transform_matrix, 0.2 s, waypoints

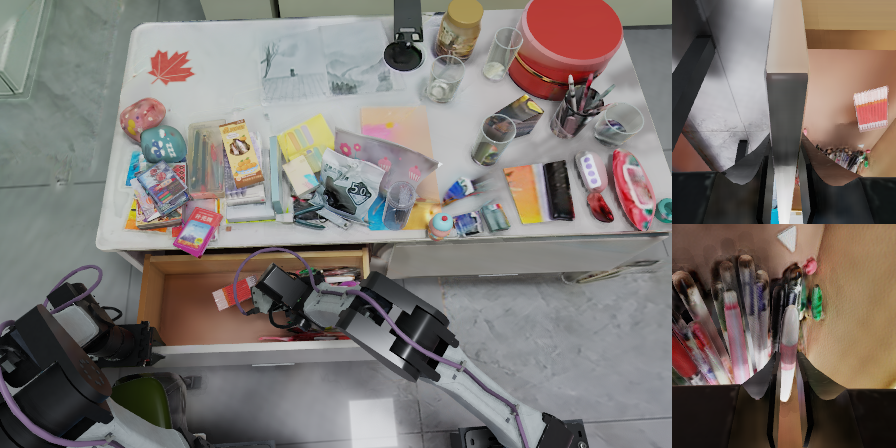R 357 75 305, 48 7 -88, 87 9 48, 12. L 212 395 395, 0 -1 -100, 100 -3 0, 17. Camera 56 51 1362, 39 -2 -92, -6 -100 0
right matrix: -0.116 0.871 0.477 0.357 0.993 0.094 0.069 0.075 0.015 0.482 -0.876 0.305; gripper: 0.012
left matrix: 0.028 1.000 0.003 0.212 1.000 -0.028 -0.008 0.395 -0.008 0.003 -1.000 0.395; gripper: 0.017

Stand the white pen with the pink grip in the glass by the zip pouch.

right matrix: -0.054 0.931 0.362 0.332 0.998 0.040 0.046 0.078 0.029 0.364 -0.931 0.385; gripper: 0.000
left matrix: 0.027 1.000 -0.003 0.210 1.000 -0.027 -0.011 0.395 -0.011 -0.003 -1.000 0.396; gripper: 0.000
